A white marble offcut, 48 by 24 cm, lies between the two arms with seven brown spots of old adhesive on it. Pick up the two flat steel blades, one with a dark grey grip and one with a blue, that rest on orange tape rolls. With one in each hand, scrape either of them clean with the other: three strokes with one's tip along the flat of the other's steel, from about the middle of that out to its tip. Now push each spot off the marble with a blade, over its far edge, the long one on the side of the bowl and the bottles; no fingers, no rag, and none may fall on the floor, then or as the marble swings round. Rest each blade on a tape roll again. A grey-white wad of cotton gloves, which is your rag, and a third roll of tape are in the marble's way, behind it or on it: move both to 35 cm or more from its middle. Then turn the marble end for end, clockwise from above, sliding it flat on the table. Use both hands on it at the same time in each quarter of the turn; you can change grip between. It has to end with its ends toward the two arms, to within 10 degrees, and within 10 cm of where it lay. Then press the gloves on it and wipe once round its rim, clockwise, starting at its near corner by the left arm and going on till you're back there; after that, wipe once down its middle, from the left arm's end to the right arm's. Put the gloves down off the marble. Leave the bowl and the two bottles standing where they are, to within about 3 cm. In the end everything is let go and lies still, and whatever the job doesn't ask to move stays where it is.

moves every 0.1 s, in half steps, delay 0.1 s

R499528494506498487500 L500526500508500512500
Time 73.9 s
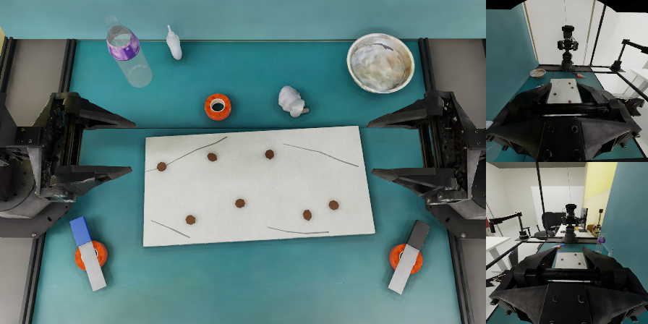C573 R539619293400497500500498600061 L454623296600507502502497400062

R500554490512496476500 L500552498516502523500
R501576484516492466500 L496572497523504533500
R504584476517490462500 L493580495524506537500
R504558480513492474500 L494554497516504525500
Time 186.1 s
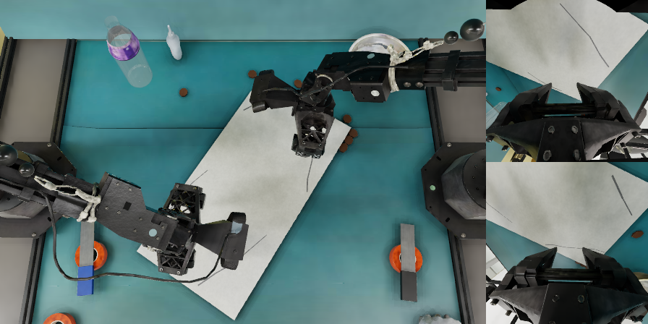C573 R525681320495599484515517597061 L469681274505599515485516402061

R456510561492474497500 L543510441507472505500
R457510557493476495500 L544508447507474505500
R457510559493474495500 L543506443507474505500
R454510565491472496500 L547506441508470503500
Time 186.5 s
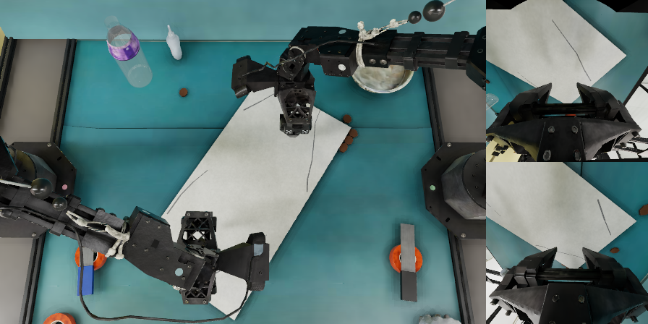C573 R519682331501598480499520598061 L476682263499598519501519402061

R457510557491474496500 L542506445508474503500
R459510560491474496500 L543506443509474504500
R454508563490472498500 L547506439509472504500
R457508559490474498500 L542506447509474504500
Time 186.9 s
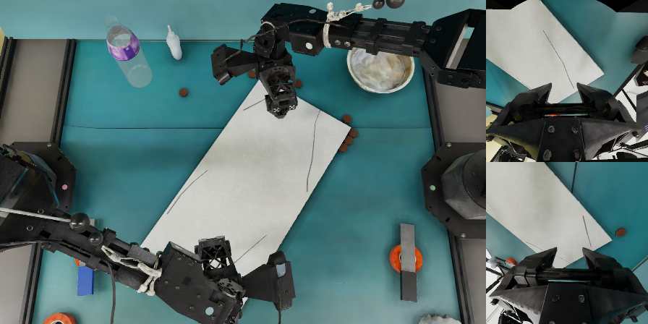C573 R511682341507597477481524595061 L483683253493597522518523404061

R464520552490478498500 L539514452508476501500
R468526543492482499500 L533522461508480499500
R471528535494484501500 L528524466508484499500
R477524528494488501500 L523520474506486501500
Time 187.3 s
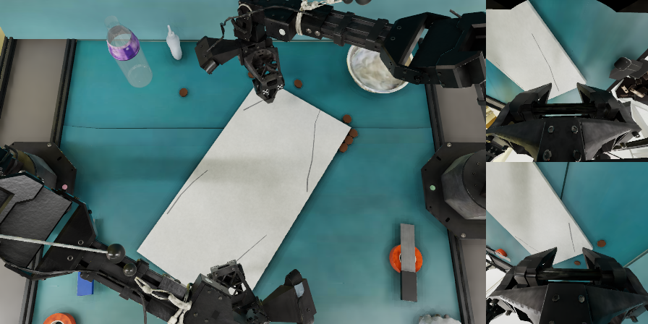C573 R505685350512596474469529591061 L489685244488596525531528409061

R483524517496494501500 L515518486504492499500
R492524509 L511520498
R496522501 L508520501
R494520501 L508518503
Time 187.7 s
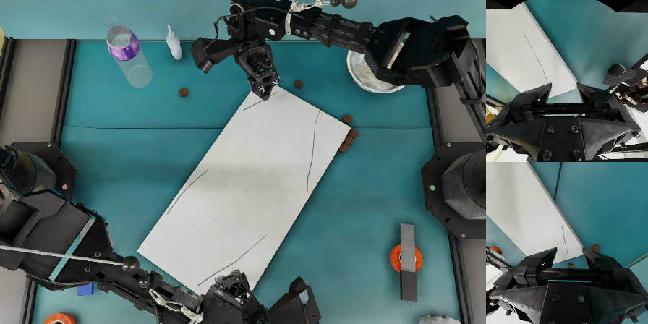C573 R503689353514595473466530589061 L491689241486596526534529411061

R496522499 L506518503
R498524500 L504518503
R498524498 L503522505
R500520498 L501516504
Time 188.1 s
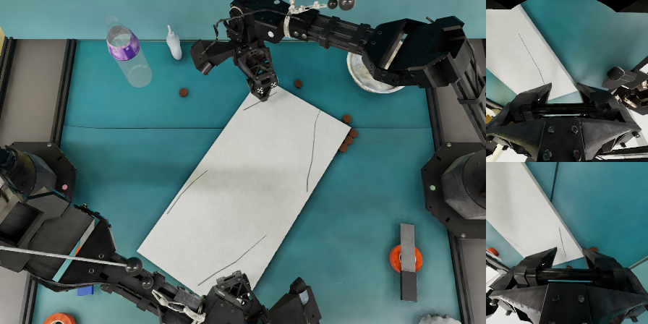C573 R503691353513596474465529589061 L491692241487596526535529411061

R503514496 L501512506
R502512498 L501506506
R503510496 L499506506
R503508496 L499502506
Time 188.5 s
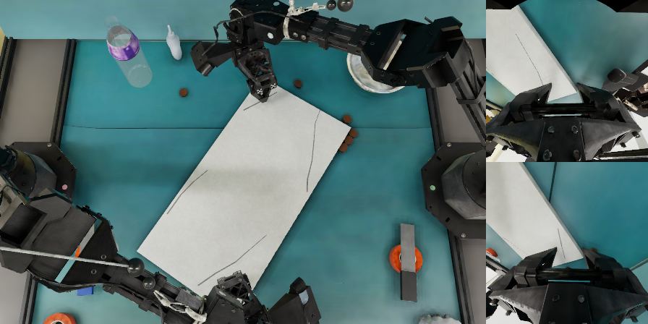C573 R502692353513596474465529589061 L491693241487596526535529411061

R500506498 L499502504
R502506498
R500504498
hold
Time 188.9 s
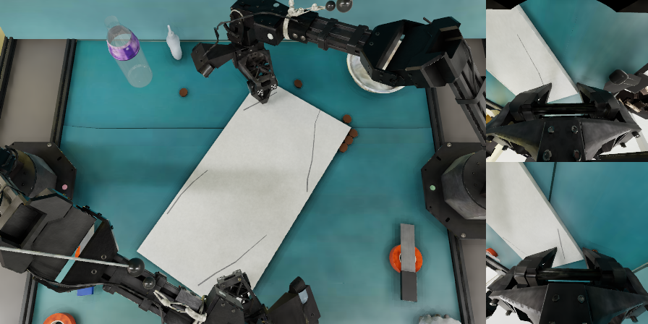C573 R503693353513595472465530589061 L491693241487595527535530411061

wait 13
R507502497 L495502505
R513508496 L490504508
R517506497 L487504506
R520502500 L482508501
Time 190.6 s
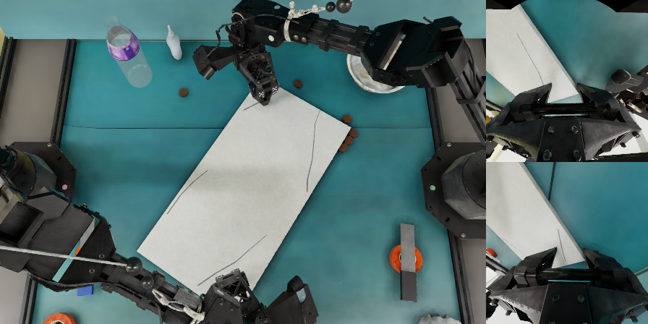C573 R503695353513595472465530589061 L491694242488596526535529411061

R526504505 L478508500
R531506508 L472508497
R533504506 L469506501503504507500
R536506502499504494500 L469508503503504507500
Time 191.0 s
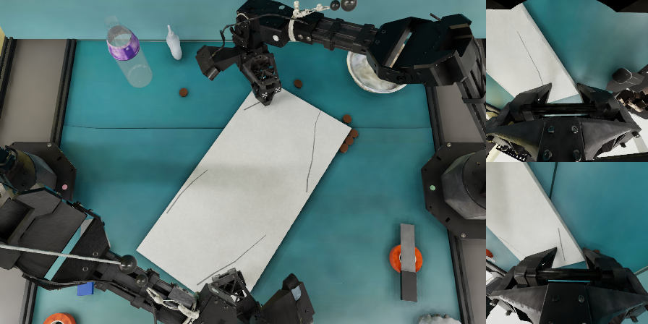C573 R504695353511596473463529588061 L490694242490596526537528411061

R538504501499506494500 L465508504503506507500
R541502499497508493500 L461508503503506507500
R543504496497508493500 L460508507503508507500
R546504494497508493500 L458510509503508507500
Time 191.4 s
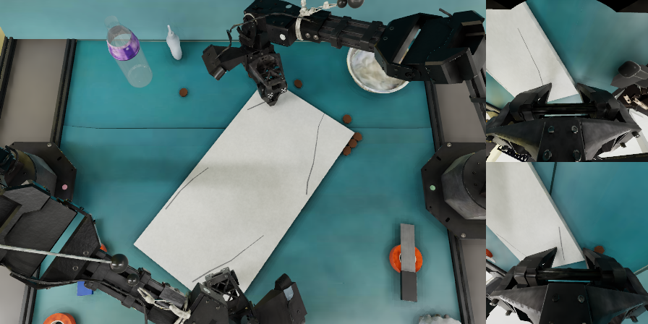C573 R508695353510596474465528589061 L486694242490596526536528411061

R546504492497508493500 L457508511503508507500
R546504490497508495500 L457506513503508507500
R543502487495508495500 L457508515505508507500
R543504485493508493500 L459508515507508507500
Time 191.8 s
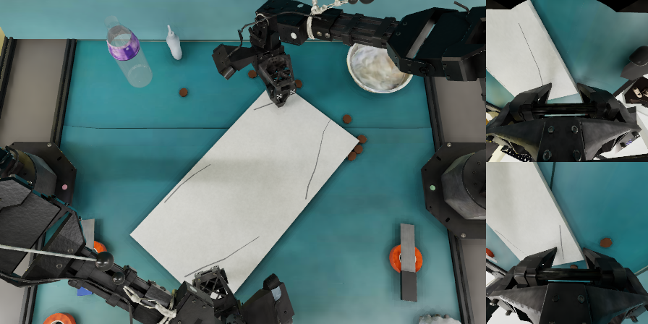C573 R513695352509596473468528590062 L481694243491596526533528410061

R543502485493508493500 L458506519507508507500
R542502481495508493500 L460506521507508507500
R542502479495506493500 L462506522507508505500
R541502477493506495500 L462506522507508505500
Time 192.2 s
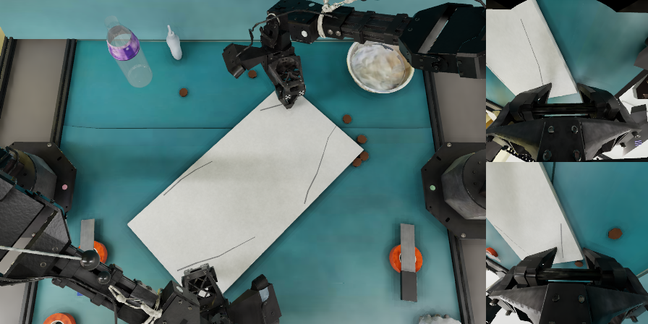C573 R518695351509595471471530591062 L476694244491595528529530409062

R539502476493506495500 L461506524507506507500
R539502475493506495500 L463506526507506507500
R539504473493506493500 L463506526507506505500
R539502473493506493500 L464506528507506505500
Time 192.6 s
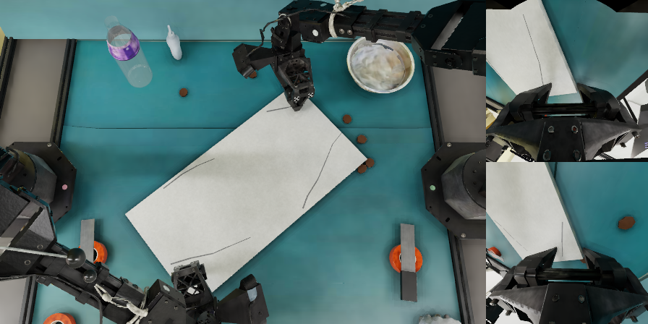C573 R523694349508595469475532591062 L471694246492595530526531409062

R538502470491506494500 L464506530509506506500
R536502470491506494500 L466504530509506506500
R534502468493506495500 L468504533509506506500
R537504466493506495500 L466506532509506506500
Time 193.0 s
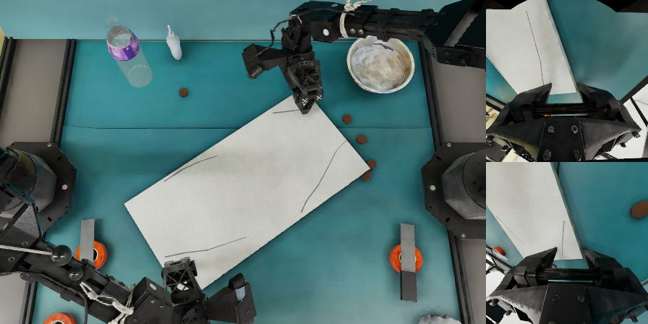C573 R527694347507594467479534592062 L466694248493594533522534408062

R535504464491504494500 L465506534507504505500
R535504464491504494500 L467504535507504505500
R533502463491504494500 L467506537509504508500
R533504461491504494500 L469506537509506506500
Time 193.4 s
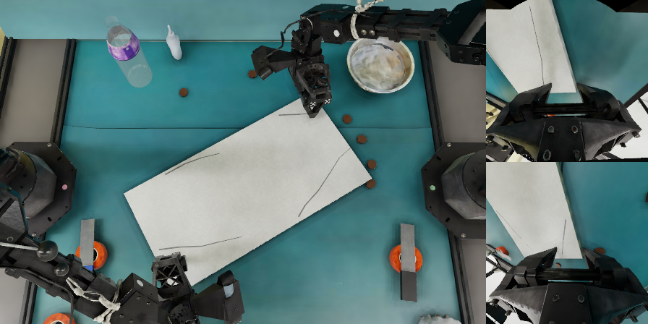C573 R531694344506593465482536592062 L462693251494594535519535408062

R533504461491504494500 L469506539509506506500
R534506459491504494500 L469504539509506506500
R536506458493504495500 L470506541507504505500
R534506455493504495500 L470506543507504505500
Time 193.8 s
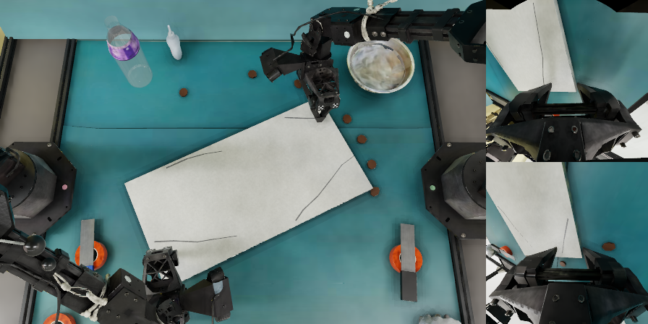C573 R535693341504593463485537592062 L458693254495593537516537408062

R534506455493504493500 L470506543505504505500
R532508455493504493500 L472506542505504505500
R533508453493504493500 L474506544505506505500
R533508451493506495500 L473506546507506505500
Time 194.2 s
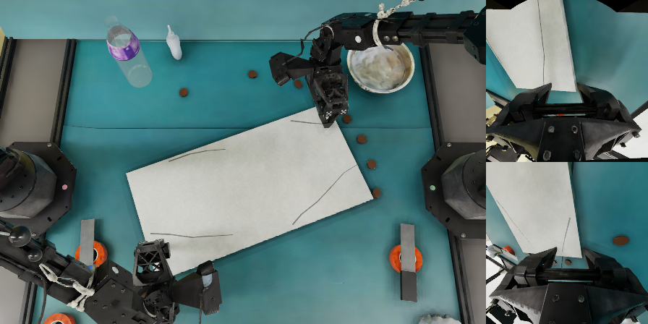C573 R539693338503593463488537592062 L454693258496593537513537408062

R532508449493506495500 L471508548507506505500
R531506451493504495500 L473506548507506505500
R531508451493504495500 L473508548507504505500
R532508449493504495500 L473508550507504505500
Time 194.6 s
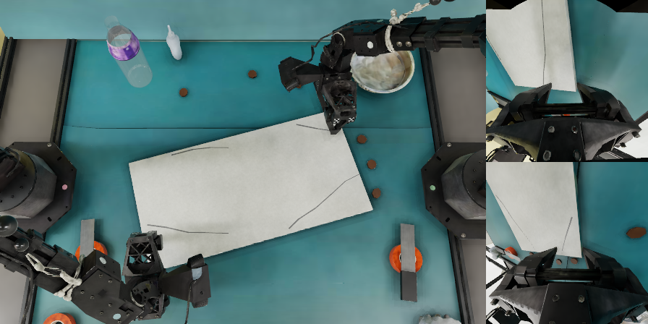C573 R543693334501593463491537592062 L450693262498593537509537408062

R530508446493504495500 L474508552505504505500
R530508444493504493500 L474508554505504505500
R530508444493504493500 L474508554505502505500
R531508443493504493500 L474506556507504505500
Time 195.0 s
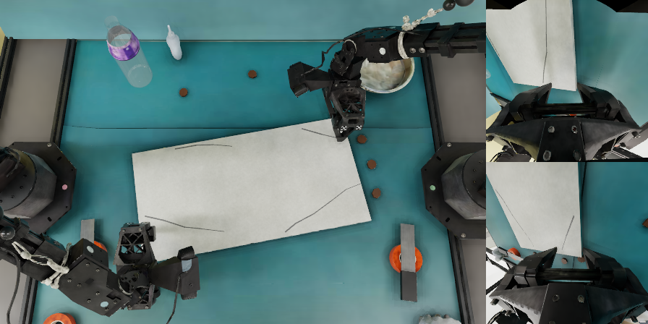C573 R546693330499593463495537593062 L446693266501593537505537407062

R529510440493504493500 L475508559507504505500
R527508438493502495500 L475508559507504507500
R524510443493500495500 L480508553507502507500
R522510447491500492500 L483508548507500505500
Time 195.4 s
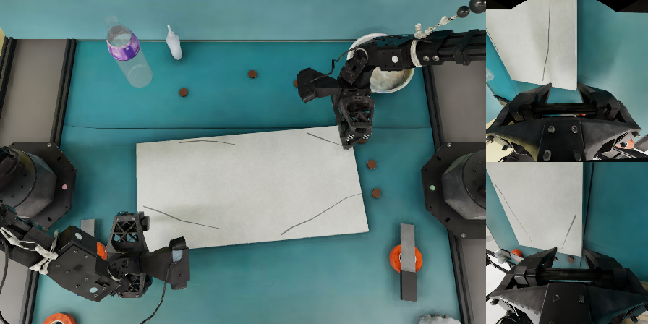C573 R550692325497593463499537593062 L443692271502593537502537407062

R519510451491498492500 L486508544507500505500
R517510448491498492500 L484510546507498505500
R510510467491498492500 L495510530507498507500
R501510486491496492500 L504508511507496507500
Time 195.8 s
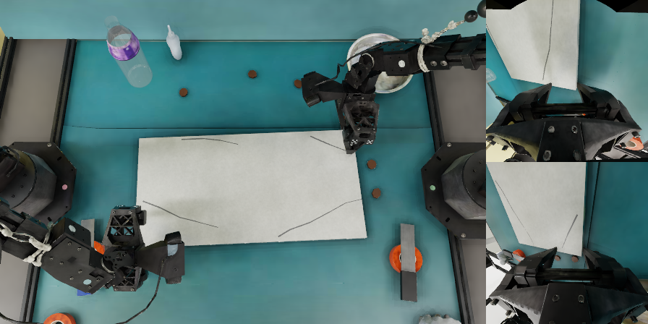C573 R551692323496593463501537593062 L442692273504593537500537407062

R501498496491496492500 L504498501507496507500
R502486502493496495500 L503484492505498505500
R502452500 L501452494503500505500
R500422498 L497422495
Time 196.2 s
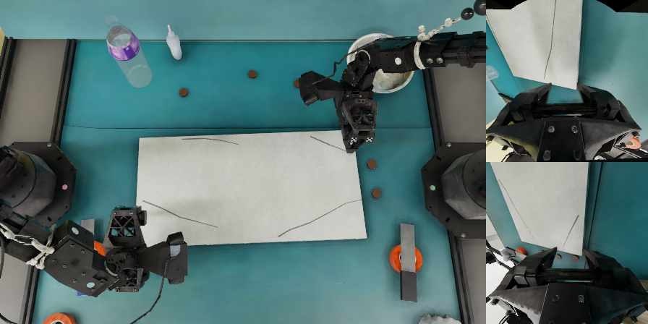C573 R551690322499592460500540592062 L442690273501592540501540408062

R501416462504500499500 L474408477493508505500
R499426427508498501500 L450410461484516507500
R499460404508494501500 L436438448480520509500
R504490399506492499500 L434464449480522509500
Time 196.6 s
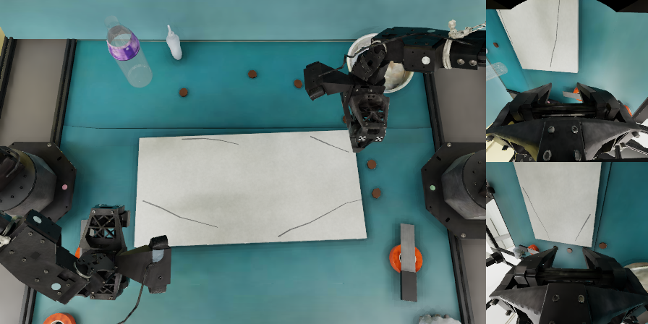C573 R550676316497593463500537593062 L437675269501594534494534406061

R504508407504494499500 L433482453482522509500
R505510438 L453494469488516508500
R505510438504496499500 L452496471488514508500
R506512430507498497500 L447494466486516508500
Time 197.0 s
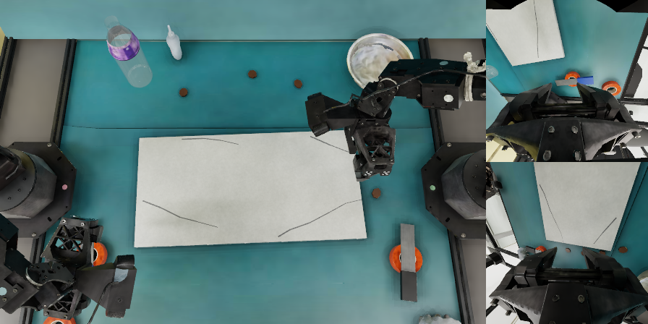C573 R549674302496594467497533594062 L427670261501597523483523404061

R506512412506496499500 L436490458484522507500
R507512436504496499500 L453496469491518506500
R511512439504496499500 L453496469491516506500
R514512433507498497500 L447494466487518506500
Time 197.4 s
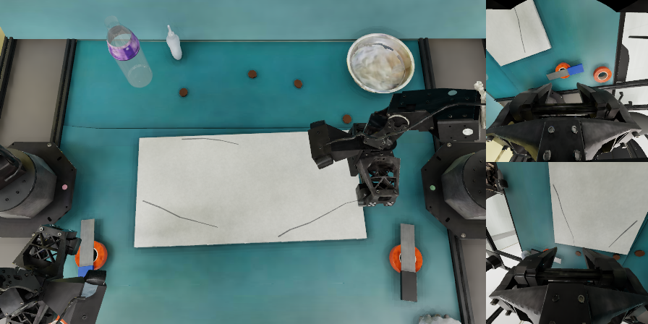C573 R549674291494595470496530595062 L418667255501599514473514405061

R517512418509496497500 L437490456483522505500
R517512440507494497500 L453496467489516504500
R522514443507494497500 L464500475493514505500
R527516440509498497500 L468500476493512505500
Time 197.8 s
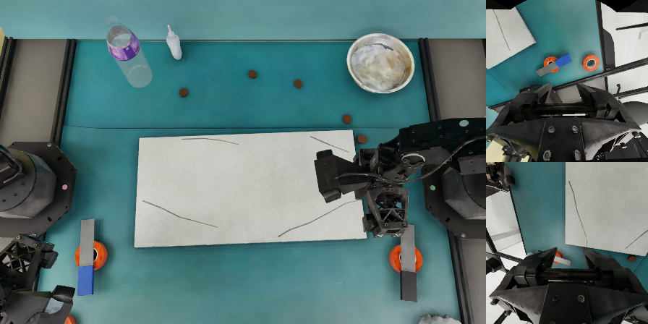C573 R550674279493596473494526596062 L409664249501600504463504407061

R535516421511494498500 L461498471491512504500
R528514446509492497500 L469502478495510503500
R532514449510494500500 L486506489
R536514448510498500500 L497508495
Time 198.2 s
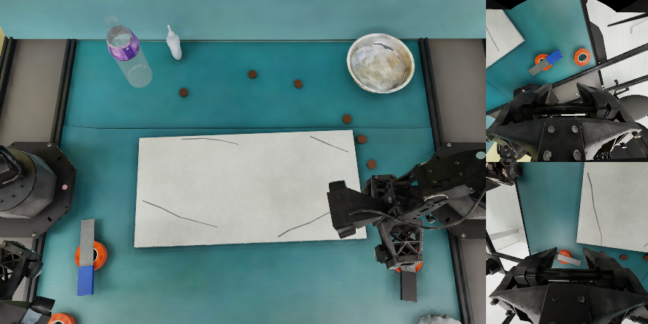C573 R554674268492597477493522597062 L404663245500600498457499410061

R545514431512494500500 L500508500
R533514451511494498500 L498510500
R536516456511494498500 L500510498
R541516453512496500500 L500508498
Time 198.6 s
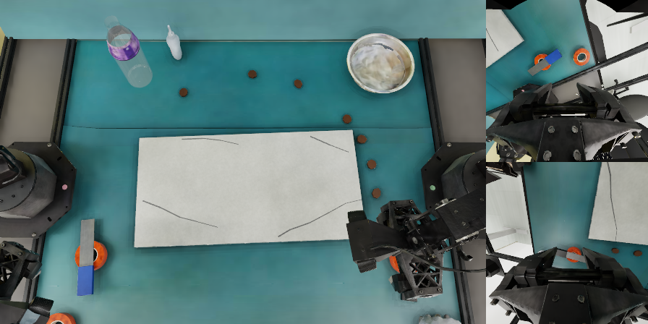C573 R559674257491598482492518598062 L403663245500600498457499410061

R552514436512492500500 L500506500
R541514454510492500500
R538512460510494500500
R541512454512496502500
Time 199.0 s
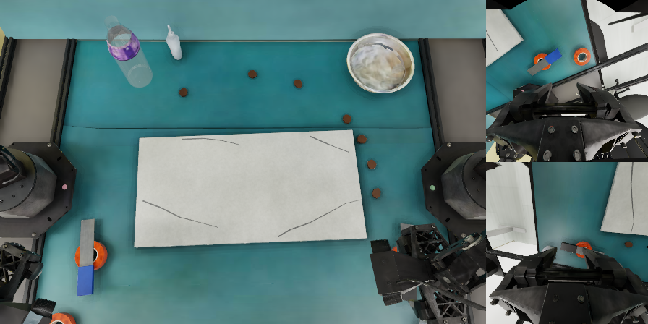C573 R567674248491599485491514599062 L403664245500600500457499410061

R551510440514492502500
R538510456510492502500
R536508460510494502500
R536508458512498502500
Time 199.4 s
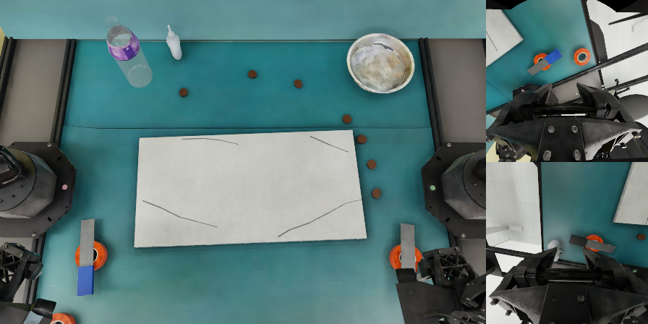C573 R575675240490599490489509599062 L403664245499600500457499410061

R543510453512494502500
R538508458510494502500
R523508474508496501500
R518508479508496503500
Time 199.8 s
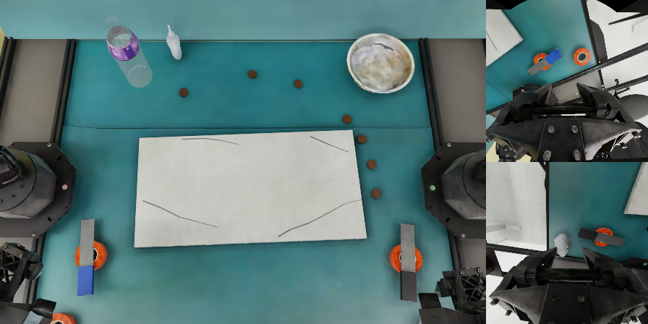C573 R581675233490599494489505599062 L403664245499600500457499410061

R516508480506498503500
R516508480506496503500
R513508484506496501500
R511508484506496501500
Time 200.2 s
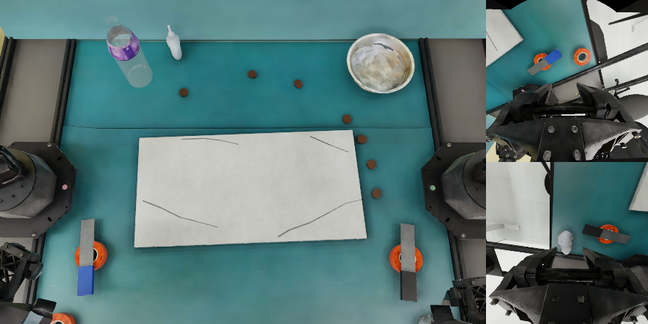C573 R584675231489599495488504599062 L403664245499600500457499410061

R513508486506498501500
R511510486506498503500
R511508486506498503500
R506508491
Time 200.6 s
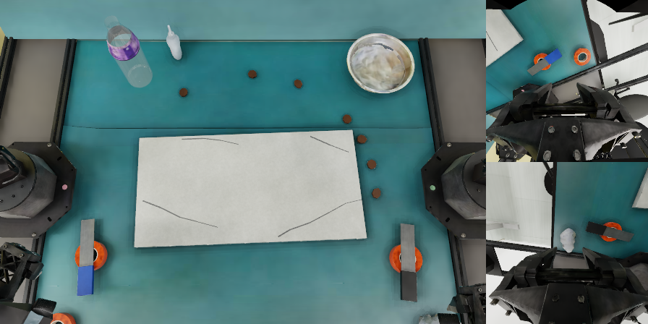C573 R586675228489599497488502599062 L403664245499600500457499410061

R501508494
R498508498
R500508500
R498508500
R498506498
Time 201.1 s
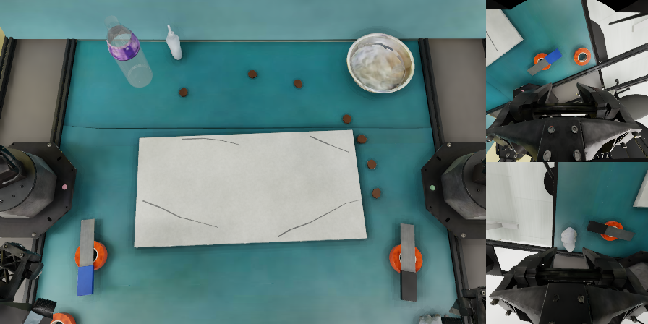C573 R587675228488599498488501599062 L403664245499600500457499410061

R500506498
R500506500
R500502498
hold
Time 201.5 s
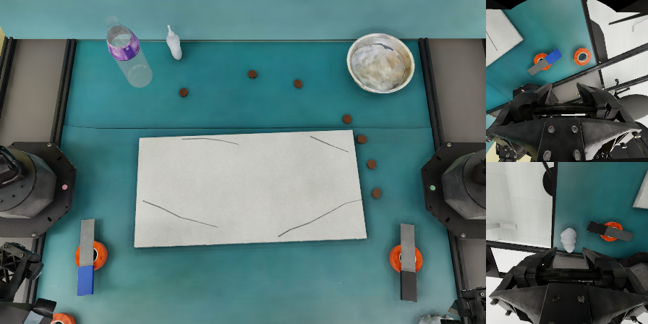C573 R587676228488599499487500599062 L403664245499600500457499410061

hold
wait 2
R500518502
R502538500498498500500
R503554505
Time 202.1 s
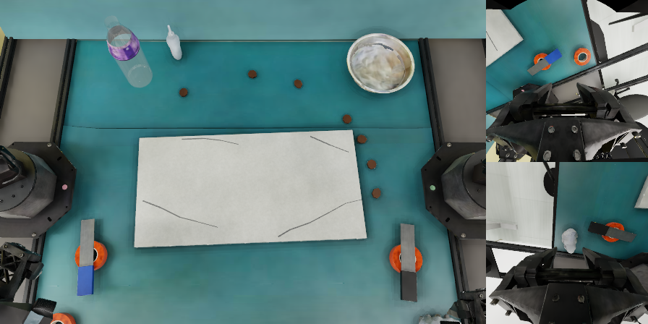C573 R587677227488599498487501599062 L403664245499600500457499410061

R504560511
R504556511
R504552511
R504550513
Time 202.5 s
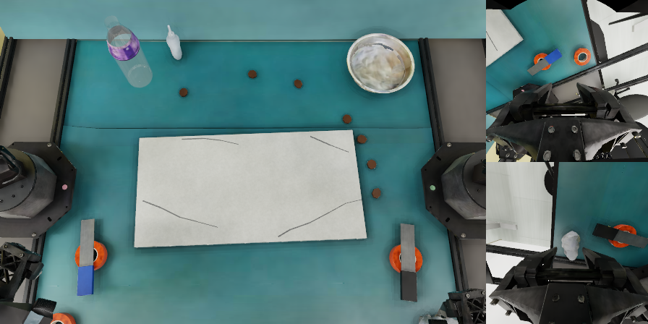C573 R587686226487599497486502599062 L403664245499600500457499410061

R504548513
R504532513
R503518515
R504508513504498499460
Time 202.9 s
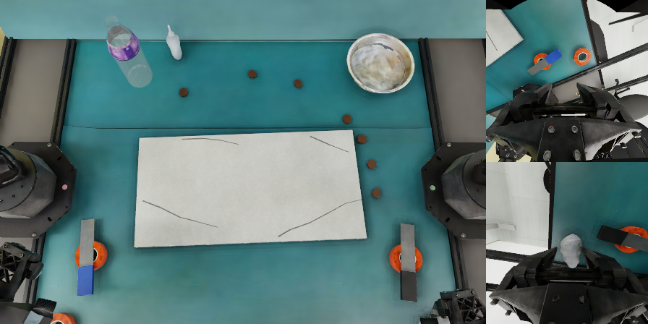C573 R587692226487599496486502599062 L403664245499600500457499410061

R504508513504498499460
R504506513504500499460
R504504513504500499460
R504506511504498499460
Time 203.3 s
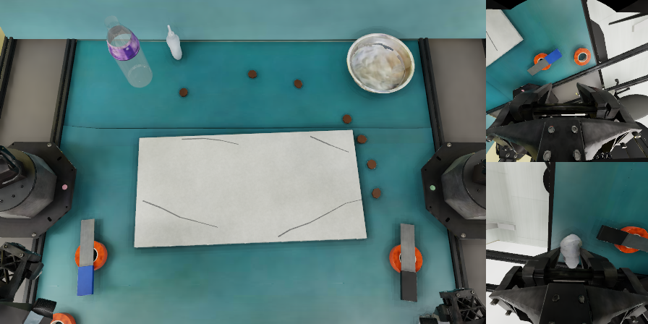C573 R587692226487599497486501599042 L403664245499600500457499410061

R504504511502500500460
R504474509
R503442507
R478414508498500502490
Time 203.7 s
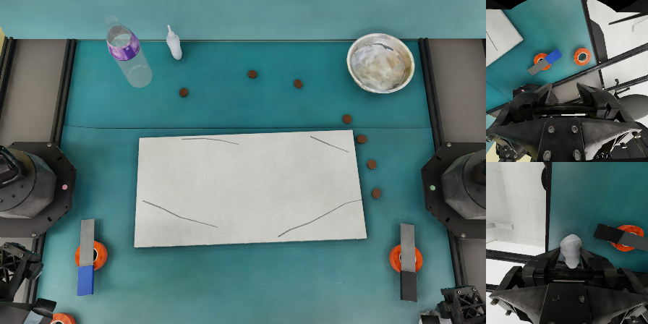C573 R587691228488599499486499599042 L403664245499600500457499410061

R451396501491500504490
R426424507488504508490
R413458511486508510490
R408478512488506510490
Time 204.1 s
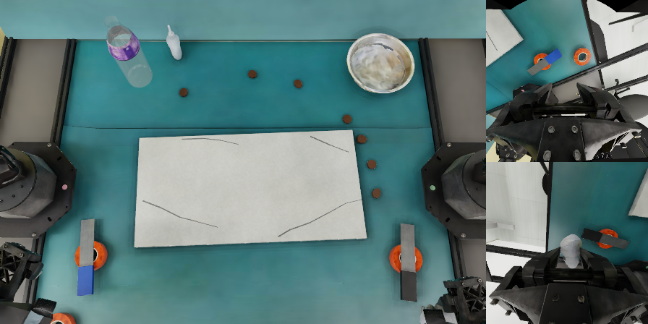C573 R581679232486599498485500599042 L403664245499600500457499410061

R432484504488504508490
R433488508490504508490
R425488509488502508490
R412486517488504510490
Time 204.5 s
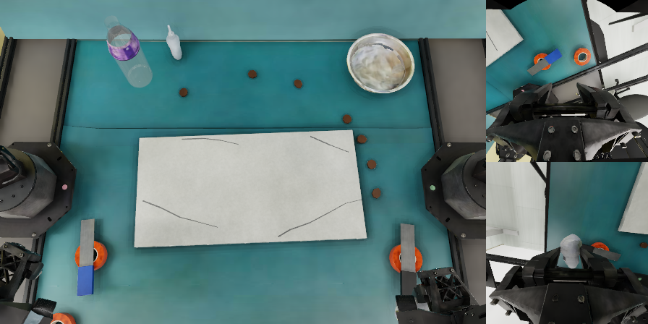C573 R569678235483598494485504599042 L403664245499600500457499410061

R431488512490506508490
R431488510490506508490
R423488509490504510490
R406486514488506512490
